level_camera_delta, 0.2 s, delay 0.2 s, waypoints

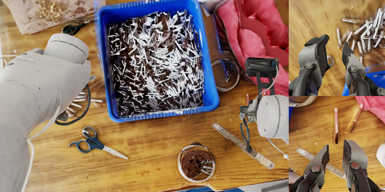R 268 905 261, 2 94 34, 100 0 -5, 21. L -208 893 264, -23 97 -4, 23 10 97, 19. Camera 962, 0 95 31, 100 0 0

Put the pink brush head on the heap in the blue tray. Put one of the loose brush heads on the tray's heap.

R500499500500500500499 L502515498507491510499
